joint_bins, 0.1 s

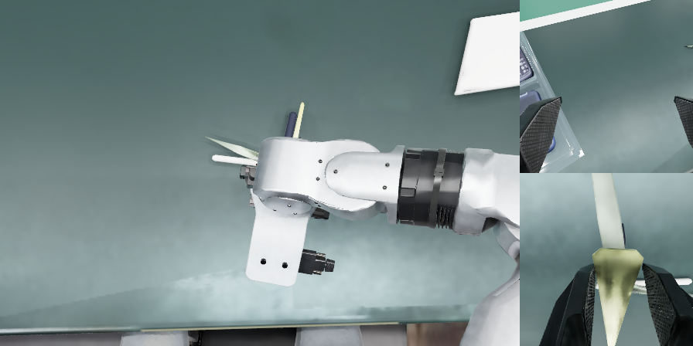R joints -85 -44 88 -17 -9 1 71, 207 -47 58, -5 1 -100, 18 98 0, 32. L joints 22 40 73 -47 -19 71 -80, 164 280 180, 75 -30 -59, -36 -93 1, 82. Camera 150 -5 707, 14 -3 -99, -1 -100 3

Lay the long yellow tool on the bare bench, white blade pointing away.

130 127 126 130 132 139 128 0 128 128 128 128 128 128 128 255
